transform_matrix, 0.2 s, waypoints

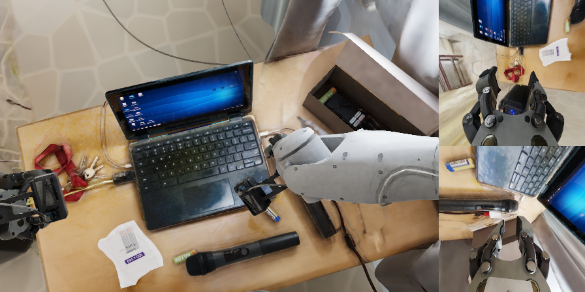R 398 -215 128, 28 -3 -96, 89 38 25, 24. L 412 215 276, 32 -53 -79, -93 0 -38, 62. Camera 212 -29 1104, 24 -7 -97, -27 -96 0
right matrix: -0.356 0.891 0.282 0.398 0.924 0.380 -0.033 -0.215 -0.137 0.249 -0.959 0.128; gripper: 0.024
left matrix: -0.202 -0.926 0.319 0.412 -0.849 0.003 -0.528 0.215 0.488 -0.377 -0.787 0.276; gripper: 0.062

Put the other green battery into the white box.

right matrix: -0.339 0.912 0.232 0.363 0.934 0.355 -0.031 -0.154 -0.110 0.207 -0.972 0.128; gripper: 0.025
left matrix: -0.201 -0.927 0.316 0.411 -0.848 0.003 -0.530 0.214 0.490 -0.375 -0.787 0.276
